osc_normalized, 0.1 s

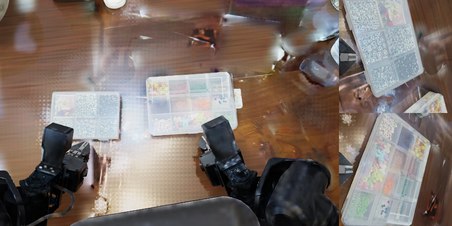R 284 -108 26, 62 17 -77, 27 -96 0, 0. L 311 174 19, 55 -28 -79, -45 -89 0, 0. Camera 145 -23 867, 26 -1 -97, -14 -99 -2

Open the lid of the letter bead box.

[0.026, -0.003, -0.002, 0.000, 0.000, 0.000, 0.99, 0.024, -0.003, 0.001, 0.000, 0.000, 0.000, 1.00]
